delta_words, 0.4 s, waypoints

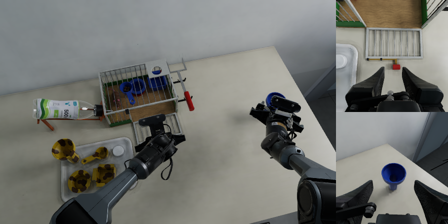R 372 725 397, 35 50 79, 91 0 -41, 90. L -29 794 306, -6 90 42, 97 -4 23, 40. Camera 864, 0 88 47, 100 0 0

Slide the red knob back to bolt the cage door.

R right 0 open 1 L right 15 down 18 near 7 tipnear 1 ccw 1 tipleft 2 open 1
